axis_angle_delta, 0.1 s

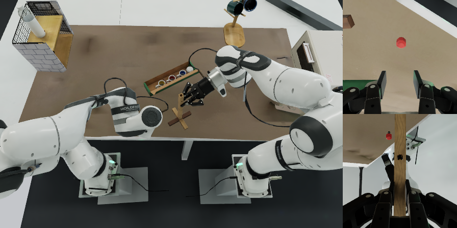R 246 -24 190, -44 80 -41, -87 -49 0, 18. L 204 147 104, 38 16 -91, -46 89 -3, 45. Camera -203 21 1079, 40 0 -92, 1 -100 0

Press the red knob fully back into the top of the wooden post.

right position: -0.2 -0.1 -0.3; rotation: -0.80 -0.35 0.48 0.8; gripper: 0.0
left position: -0.8 -0.2 -2.5; rotation: -0.02 0.95 0.32 4.6; gripper: 4.5
